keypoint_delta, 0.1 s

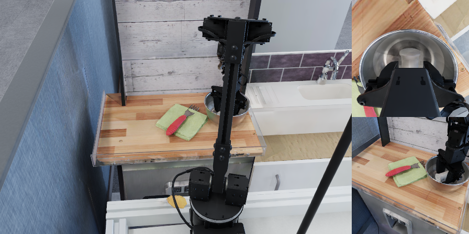R 134 558 674, 0 100 -1, 81 -1 -59, 38. Camera 586, 0 66 76, 100 0 0

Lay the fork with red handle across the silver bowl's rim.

R500496500496500505504500500
